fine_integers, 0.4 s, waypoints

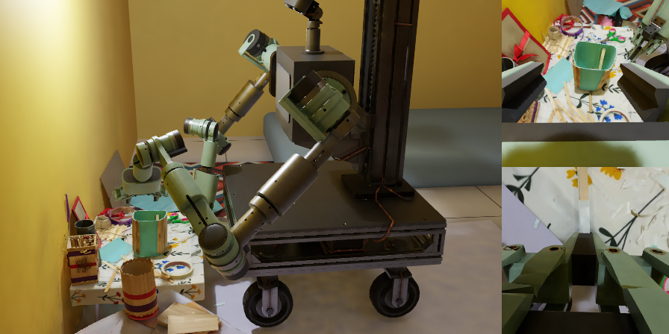R 389 -117 18, 20 18 -96, 68 -73 1, 0. L 549 101 227, 9 -75 -65, -99 -12 -1, 68. Base. Head 0 58. Camera 437 1645 876, -12 -93 -34, -99 13 0
38876,-11731,1809,-28130,-11062,-3876,0,54920,10098,22691,18204,-16262,8474,6822,0,0,0,-1,10112

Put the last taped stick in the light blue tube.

37982,-12328,2987,-28558,-10991,-3482,2400,54929,10097,22701,18185,-16285,8486,7002,0,0,-1,1,10108
